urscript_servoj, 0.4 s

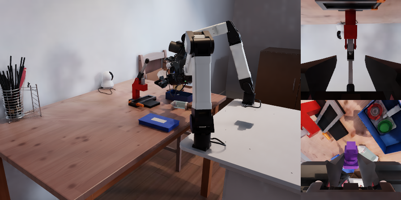R joints 13 111 93 -61 -30 58, 376 -118 144, 5 55 -83, -64 -62 -45, 27. L joints -52 104 53 31 -44 -15, 385 15 145, 96 -8 -28, 9 100 0, 47. Camera -343 1109 502, 55 -77 -33, -81 -58 1
servoj([0.2323, 1.9362, 1.6268, -1.0562, -0.5251, 1.0059]) # right
rq_move(176) # right
servoj([-0.9153, 1.8171, 0.9185, 0.5326, -0.7766, -0.2592]) # left
rq_move(120) # left

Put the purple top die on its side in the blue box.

servoj([0.2338, 1.8700, 1.5579, -1.1039, -0.4285, 1.3130]) # right
rq_move(255) # right
rq_move(116) # left
